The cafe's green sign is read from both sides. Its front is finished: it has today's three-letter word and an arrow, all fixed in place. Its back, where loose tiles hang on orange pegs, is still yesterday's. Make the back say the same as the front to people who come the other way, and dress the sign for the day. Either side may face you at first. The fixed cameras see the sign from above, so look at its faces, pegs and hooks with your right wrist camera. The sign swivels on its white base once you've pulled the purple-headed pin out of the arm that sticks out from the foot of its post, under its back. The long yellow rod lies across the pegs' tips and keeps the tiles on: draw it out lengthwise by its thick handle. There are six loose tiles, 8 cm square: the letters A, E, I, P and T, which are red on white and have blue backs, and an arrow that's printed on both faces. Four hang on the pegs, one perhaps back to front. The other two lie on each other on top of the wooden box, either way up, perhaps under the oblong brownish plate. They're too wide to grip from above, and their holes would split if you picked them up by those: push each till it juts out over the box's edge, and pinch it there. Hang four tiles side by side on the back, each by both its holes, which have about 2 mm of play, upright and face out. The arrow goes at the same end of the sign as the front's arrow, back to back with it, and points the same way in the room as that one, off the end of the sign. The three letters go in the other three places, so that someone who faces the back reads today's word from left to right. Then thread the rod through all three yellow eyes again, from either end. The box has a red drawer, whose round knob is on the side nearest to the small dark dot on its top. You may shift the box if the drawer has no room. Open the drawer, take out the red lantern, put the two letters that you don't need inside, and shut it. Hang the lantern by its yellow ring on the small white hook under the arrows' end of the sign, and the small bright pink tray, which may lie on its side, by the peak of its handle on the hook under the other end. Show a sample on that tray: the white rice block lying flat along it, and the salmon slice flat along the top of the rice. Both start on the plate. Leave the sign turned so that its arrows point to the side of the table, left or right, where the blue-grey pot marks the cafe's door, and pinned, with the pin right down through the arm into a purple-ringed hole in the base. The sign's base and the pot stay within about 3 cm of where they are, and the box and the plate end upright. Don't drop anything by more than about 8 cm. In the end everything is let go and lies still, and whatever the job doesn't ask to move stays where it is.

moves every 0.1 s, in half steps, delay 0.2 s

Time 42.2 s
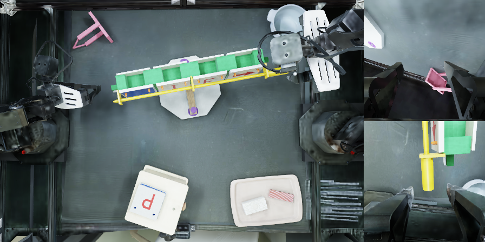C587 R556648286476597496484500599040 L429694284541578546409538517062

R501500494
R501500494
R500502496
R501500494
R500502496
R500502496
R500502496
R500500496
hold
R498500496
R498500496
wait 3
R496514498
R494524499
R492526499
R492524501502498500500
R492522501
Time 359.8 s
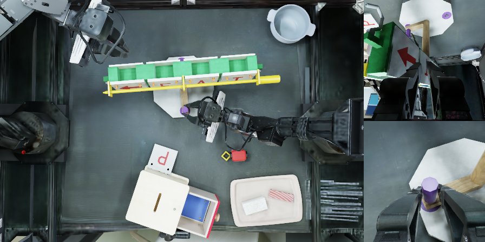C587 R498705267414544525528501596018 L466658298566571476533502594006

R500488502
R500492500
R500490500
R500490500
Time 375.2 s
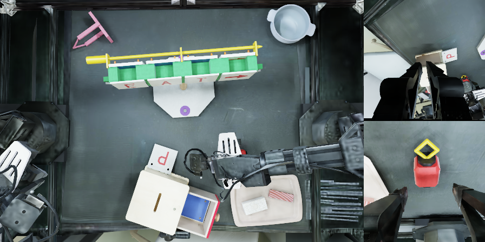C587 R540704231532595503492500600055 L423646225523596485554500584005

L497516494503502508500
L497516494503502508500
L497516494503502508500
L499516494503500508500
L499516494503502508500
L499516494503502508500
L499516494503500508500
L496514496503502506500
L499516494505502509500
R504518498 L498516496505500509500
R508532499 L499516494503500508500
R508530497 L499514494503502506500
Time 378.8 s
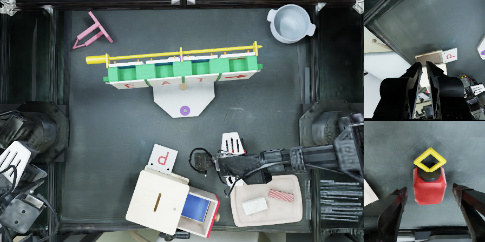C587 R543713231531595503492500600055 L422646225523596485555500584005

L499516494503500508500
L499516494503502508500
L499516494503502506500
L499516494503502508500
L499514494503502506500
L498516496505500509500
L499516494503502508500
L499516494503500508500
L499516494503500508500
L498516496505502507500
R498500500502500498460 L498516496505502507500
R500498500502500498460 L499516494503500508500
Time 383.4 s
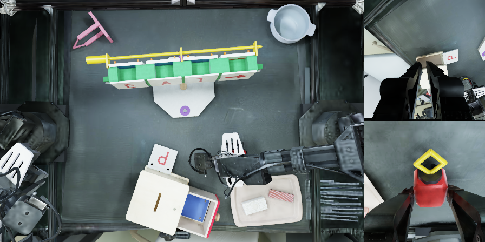C587 R543710231532595503492500600036 L422647225521597486555500583005

R543456553445498510490
R554464564440508518490 L500504500
R558470560443514522490
R555474550453514529490
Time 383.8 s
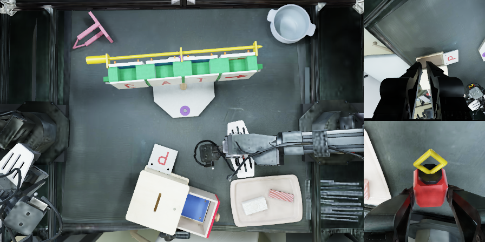C587 R547701236528594482487522597035 L422647225520597486555500583005

R554478546458512534490
R549482547465506543490
R547484547471500549490
R539484548482496554490
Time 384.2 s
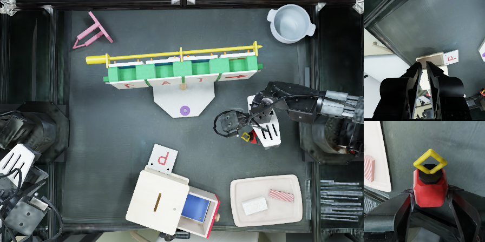C587 R555696247507589455483546587035 L422647225520597486555500583005

R533484548490496557490
R525484553496500556490
R518484558500506554490
R511482566505520551490
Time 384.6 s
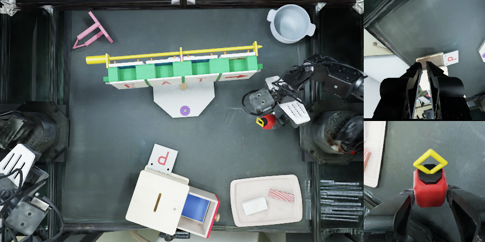C587 R561692257478582448462542583035 L422648225520597487555500583005

R507480571505530549490
R504476577505540549490
R502474583505546551490
R503470585507550549490
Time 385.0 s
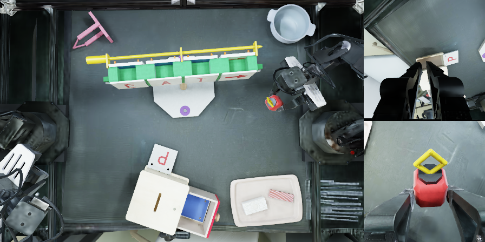C587 R562687271446573458460522589035 L422648225520597487555500584005

R507468585511552549490
R497480564508542539490
R485494545505532529490
R466510517498516516490
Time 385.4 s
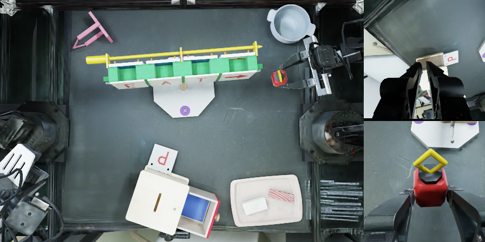C587 R563681287419556484483503598035 L422648225520597487555500584005

R458524502495508508490
R467522491492502503490
R483516488492502503490
R497512492492502503490
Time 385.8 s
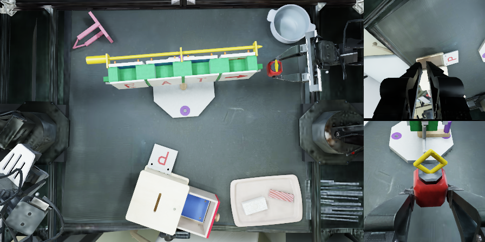C587 R558681292413549495493497600035 L422648225520597487555500584005

R499512492492502501490
R499510492492502501490
R499510492492502501490
R499510492492502501490
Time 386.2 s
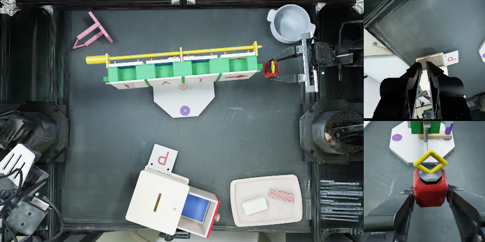C587 R557681292412548495493498600035 L422648225520597487555500584005

R499510492492502501490
R501510492492500501490
R499510492492500501490
R501510492492500501490
R501510492492502501490
R501510492492502501490
R499510492492502501490
R499510492492502501490
R499510492492502501490
R501510492492500501490
R501510492492500501490
R501508494
R499508494
R499506494
R500506496
R500506496
R500506496
R500506496
R490512495
R481516494
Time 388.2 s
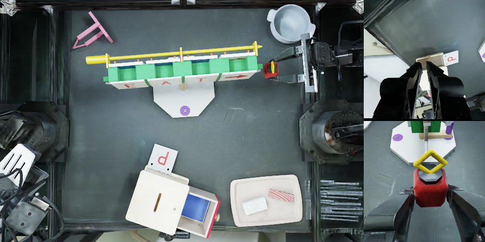C587 R557682292412548494493499600035 L422648225520597487555500584005

R474518495
R472516495
R476516496
R479514494
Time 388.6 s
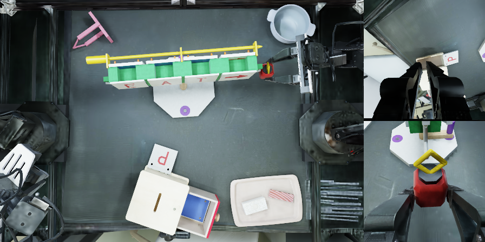C587 R555684292412547494493500600035 L422648225520597487555500584005

R481516494
R483516494
R488512495
R490512497
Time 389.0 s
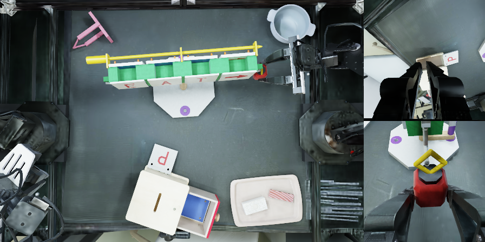C587 R551686292412547494493501600035 L422648225520597487555500584005

R490512495
R490512495
R491514493
R490516495
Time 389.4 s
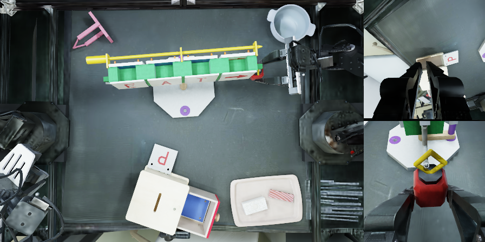C587 R549688292412547494494501600035 L422648225520597487555500584005

R495512493
R497508494
R500504496
R499504494
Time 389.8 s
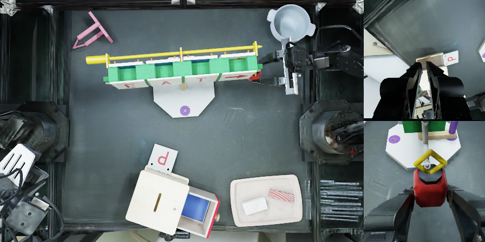C587 R547690292412547494494501600035 L422648225520597487555500584005

R501504494
R501504494
R499502494
R499504494
R499504494
R500502496
R501502494
R500502496
R501502494
R500502496
R500502496
R500502496
R500502496
R500502496
R500502496
R500502496
R500502496
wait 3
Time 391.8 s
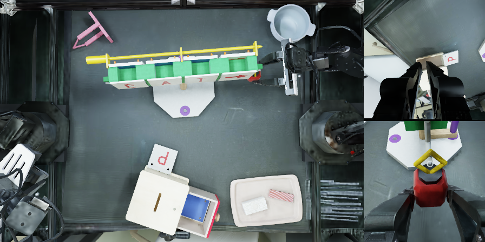C587 R548690291412547494493501600035 L422648225520597487555500584005

R498502500
R498504500
R500504500500500500517
R500502500500502500517
R500500502500502500514
hold
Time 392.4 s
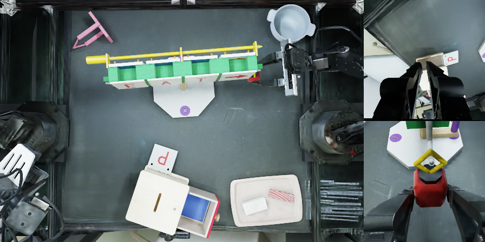C587 R547691291412547493493501600043 L422648225520597487555500584005

hold
hold
hold
hold
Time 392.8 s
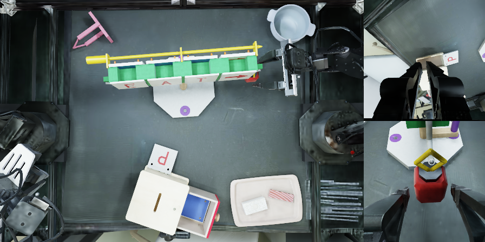C587 R547691291412547494493501600051 L422648225520597487555500584005

hold
hold
hold
R518488502
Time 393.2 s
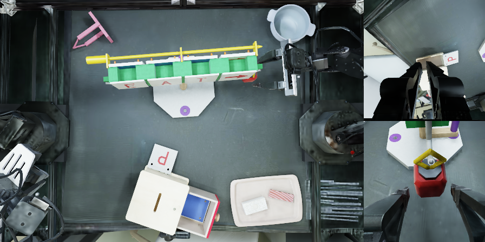C587 R547691291412548494494501600051 L422648225520597487555500584005

R536476504
R548468507
R552466507500502502500
R544450505501500510500
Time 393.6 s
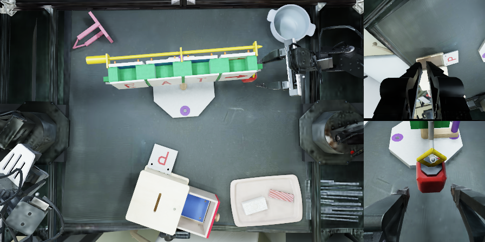C587 R551688291412547493493501600051 L422648225520597487555500584005

R536434506498500518500
R530422505498500522500
R527414509500502524500
R517442510500502516500
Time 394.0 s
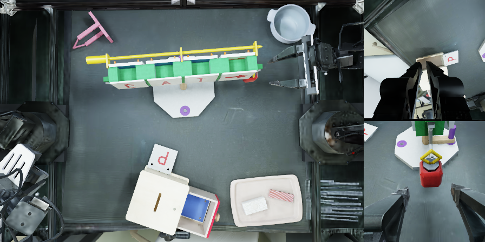C587 R557681290410543493493501600051 L422648225520597487555500584005

R509472509501500506500
R503490510
R503494508
R503496508
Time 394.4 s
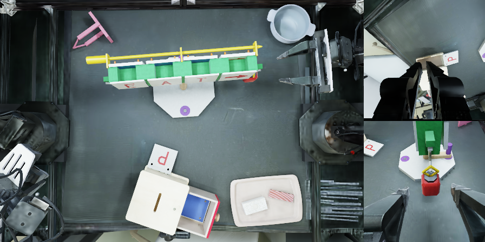C587 R560671290406533493493501600051 L422648225520597487555500584005

R503494510
R503496508
R501494510
R501496510
R501496510
R503496510
R503496510
R503496510
R501496508
R501496510
R501496510
R503496510
R503496510
R503496510
R501496510
R501496510
R501496508
R503496510
R503496510
R503496510
R508498483484496482500 L520526502500478500500
R513498455465490464500 L538552504500456500500
R509500429463480452500 L557568508497442494500
R505502416470474445500 L565570513495434489500
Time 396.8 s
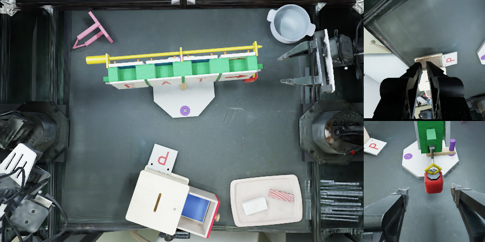C587 R561671288408538489492510599051 L424650224520597488548501588005

R489502412481472452500 L569568515490434485505
R477500413488470461500 L571568515486434480505
R464500416489474473500 L573568518482436478506
R456498417486480480500 L571568517480438478500
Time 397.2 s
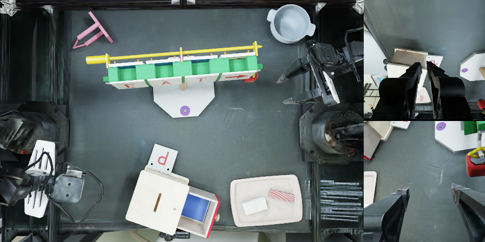C587 R561672273427559467485534593051 L434662226530595494509504600008

R446498422484490484500 L570568519476440475505
R440498423481496486500 L570570519473442473500
R427500430483502488500 L566570519469444473505
R418502437487502491500 L565568517465448472500
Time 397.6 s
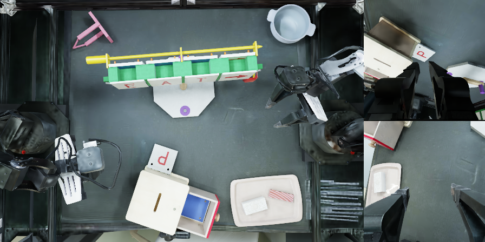C587 R554672257440565453482546587051 L446674228544589496469520593014

R403504448500498496500 L557568514458454474505
R392506457512492501500 L549566511457458473500
R385508466527486511500 L538560504450464479500
R380510474538482518500 L529556495446472482500
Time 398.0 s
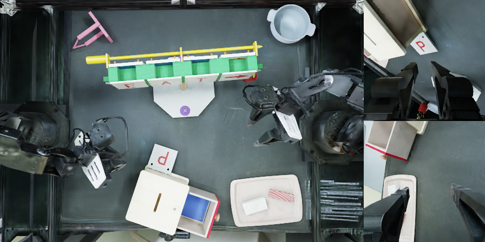C587 R540674245445566449485552584051 L457687231560580493445547569020

R377510481546480523500 L519548492439474490500
R375510485549478527500 L511544489434476495500
R374506489553478532500 L506540483443488502500
R374506489553478532500 L500540480453496505500
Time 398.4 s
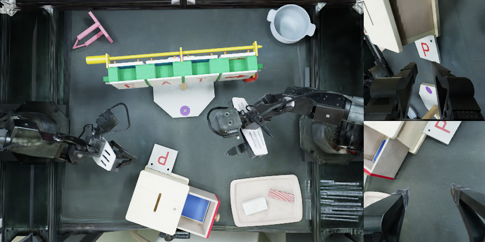C587 R520677240444571457471532590051 L463696230570569481438572532020

R414498495536486524500 L508540481474500503500
R456492499517494514500 L516540486488500501500
R479486504505500509500 L523540488
R487486507503502506500 L529538489
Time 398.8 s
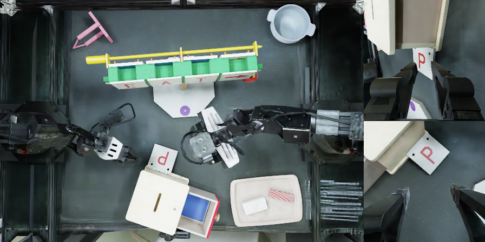C587 R504680238439573468458504591051 L464704227570564468435575510020

R487486507504502504500 L525520491
R489486505 L515504493
R490486503 L508494497
R490486503 L504494496
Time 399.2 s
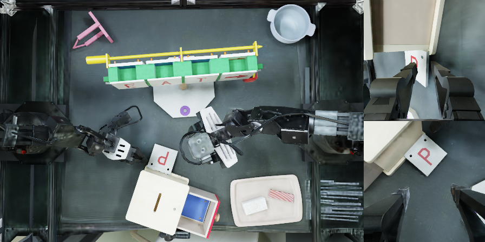C587 R503680238439573470458502591051 L467711226569565468434575508020

R490486501 L507492495
R490486501 L504492496
R490486501 L504494496
R490486501 L504494496
R490486501 L504494496
R490486501 L504492496
R490486501 L504492496
R490486501 L504492496
R492490501 L504492496
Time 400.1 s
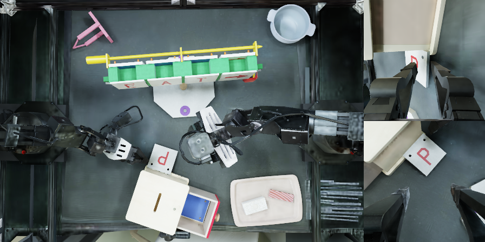C587 R503680239438573470458502591051 L468711226569564468434575508020

R496492500 L504492496
R498496500 L502494496
R498496500 L502494496
L502494496
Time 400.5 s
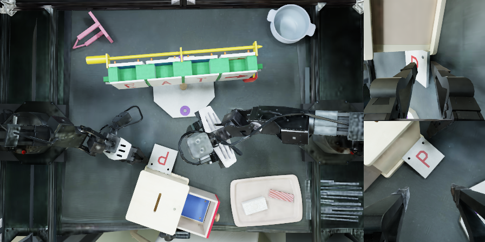C587 R502679239438572470458501591051 L468711226570564468434575508020

R498496502 L502494496
R498496502 L502494498
R498496502 L502494498
L502494498
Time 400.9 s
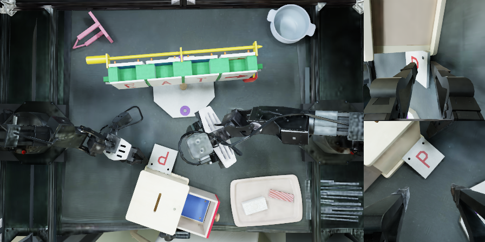C587 R502679239437572471458501591051 L468711226570564468435575509020

L502494498
L502494498
L502494498
L502496498
L504500498
L506506501
L504510500
L504514500
L502518502
L502516502
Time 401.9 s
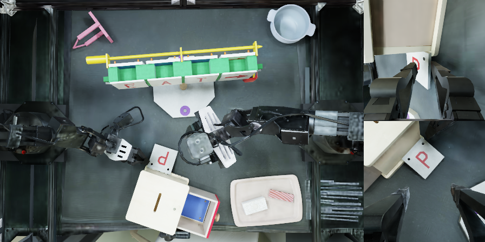C587 R502679239437572471458501591051 L469711225570563467436576509020

L502514502
L500516502
L500518502
L500518502
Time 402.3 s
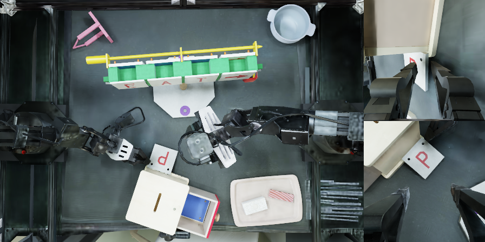C587 R502679239437572471458501591051 L469713225570563467436576509020

L500518504
L500518504
L498516504
L500500500500500500500
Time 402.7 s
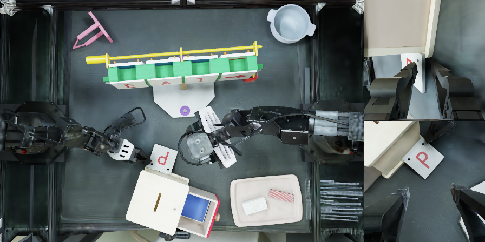C587 R502678239437572471458501591051 L470715225571563467436577509020

L500500500
L498500500
hold
hold
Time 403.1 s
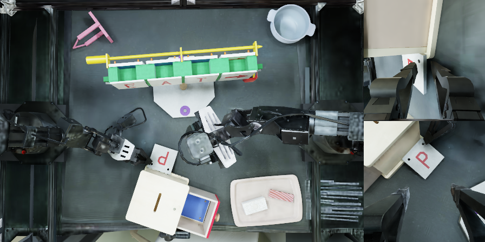C587 R502678239437572471458501591051 L470715225571562467437577509020

L500500500
L502502498
L506500499
L508502497
L509502495
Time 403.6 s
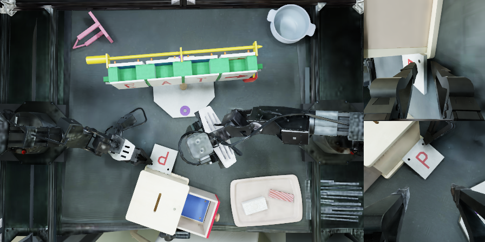C587 R502678239437572471458501591051 L470715225571562467437577509020

L508502497
L504504498
L502504500
L500504500
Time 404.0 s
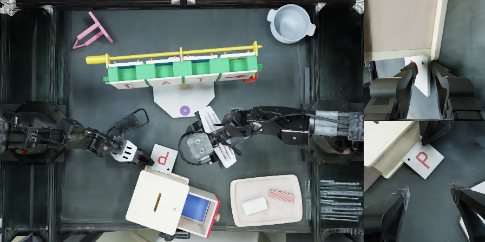C587 R502678239437572471458501591051 L472714224571562467437577510020

L500506502
hold
hold
hold
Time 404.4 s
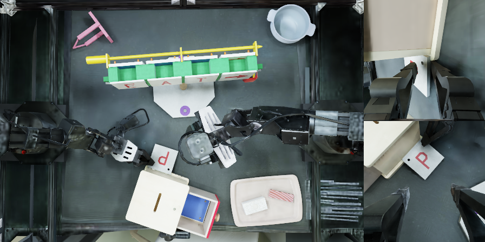C587 R502678239437572471458501591051 L472714224571562467437577510020

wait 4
L502502498
L508504499
L506502499
L502504498
hold
hold
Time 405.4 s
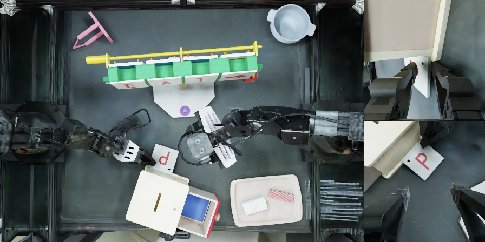C587 R502678239437572471458501591051 L473715224571562467437577509020

L496504500
L496504500
L496504500
L496504500
L496504500
L496504500500502500480
L498502500500502500480
L500500500500500500487
L498500502502500500488
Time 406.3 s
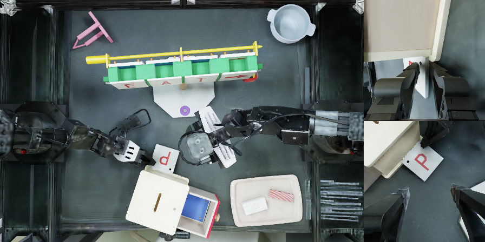C587 R502678239437572471458501591051 L473715224571562467437577508014

L498500502502500500488
hold
hold
hold
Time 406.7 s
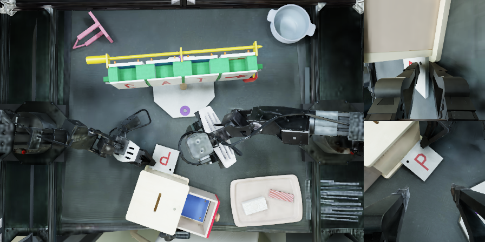C587 R502678239437572471458501591051 L474715224571562467437577509013

hold
L500492502
L500484504
L501476506
L505470507
L507466511
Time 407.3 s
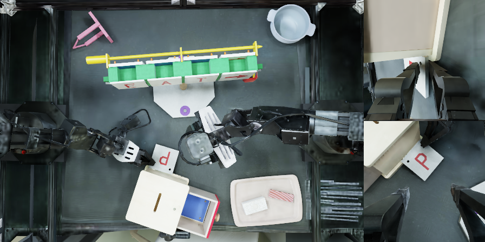C587 R502678239437572471458501591051 L473714224570563467436577510013

L511462513
L516458516
L516456518
L518454518
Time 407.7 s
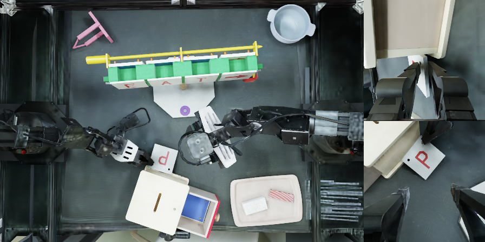C587 R502678239437572471458501591051 L473710225570564467436576510011

L518452520
L515464514
L513476507
L512484503
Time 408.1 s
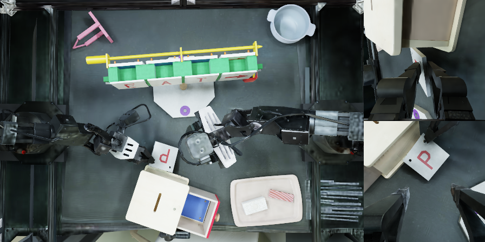C587 R502678239437572471458501591051 L474705227569564467435576509009

L510486503
L510486503
L510486503
L510486503
L512486503
L510486503
L512486503
L512486505
L512486503
L512486503
L512486503
L510486503
L512486503
L510486503
L510486503
L512484503
L512484503
L510486503
L510486503
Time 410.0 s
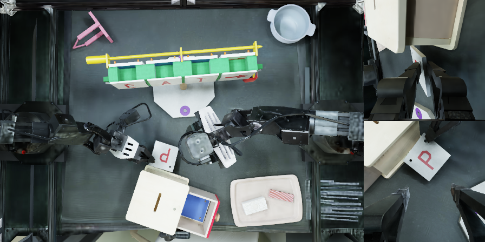C587 R502678239437572471458501591051 L474704227569564467435576511009

L512484503
L512484503
L510486503
R528510467497502488500 L513466509
R553514433495504473500 L516446516
R574522405498502466500 L522434520501498494492
R581526402502500464500 L526434521505498492492
R580526408507502467500 L554434504515496488492
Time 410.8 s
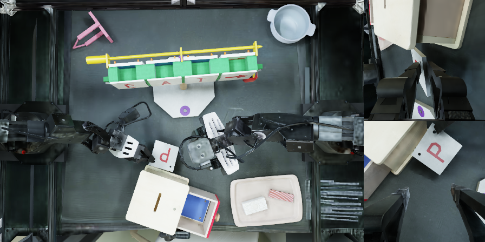C587 R506679233443577471463508593051 L475700228569564466435575508009

R577526413511506467500 L581432490522492484492
R571526417515510471500 L592428465521488488492
R563524420517514474500 L591428453521486494492
R550520423518520480495 L572444461517486494492
